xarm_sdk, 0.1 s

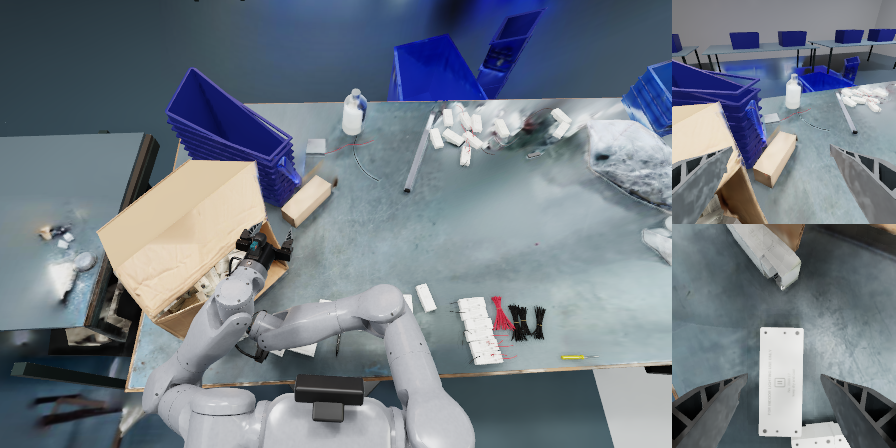R 229 208 46, 6 17 -98, 95 -32 1, 57. L 462 167 402, 93 -17 -34, -18 -98 0, 78. Camera 27 -1 1240, 48 1 -88, 5 -100 2
right.set_servo_cartesian([229.3, 208.5, 45.7, 179.7, -10.6, 71.3])
right.set_gripper_position(621)
left.set_servo_cartesian([462.0, 166.7, 402.2, -179.9, -70.3, -10.4])
left.set_gripper_position(850)

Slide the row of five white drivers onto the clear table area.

right.set_servo_cartesian([225.0, 209.1, 28.0, 180.3, -10.4, 71.0])
right.set_gripper_position(612)
left.set_servo_cartesian([462.1, 166.7, 402.2, -179.8, -70.4, -10.5])
